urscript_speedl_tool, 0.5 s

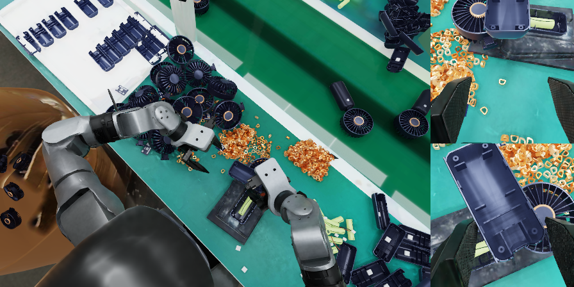R 103 613 114, -34 78 53, 85 1 52, 54. L -6 608 170, 66 65 -37, -48 -2 -88, 65. Camera 708, 0 95 33, 100 0 0

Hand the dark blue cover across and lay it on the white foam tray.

speedl(in_tool([0.004, -0.005, 0.002, 0.01, 0.00, -0.02]), a=5) # right
rq_move(208) # right
speedl(in_tool([0.000, 0.000, 0.000, 0.00, 0.00, 0.00]), a=5) # left
rq_move(52) # left
